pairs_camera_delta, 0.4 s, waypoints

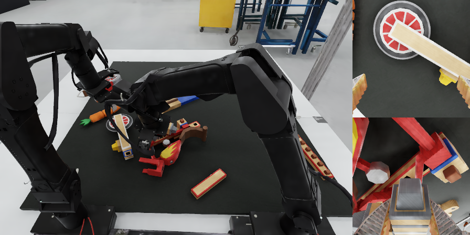R -70 47 649, 3 39 92, -96 -24 13, 31. L -252 -53 666, 13 63 77, 80 39 -45, 89. Camera 566, -1 -75 -66

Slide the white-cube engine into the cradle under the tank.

R: position x=+5 y=+5 z=-4 rotation rx=-0.6 ry=+0.9 rz=-1.3 grip=-31 | L: position x=+0 y=+0 z=+0 grip=-1
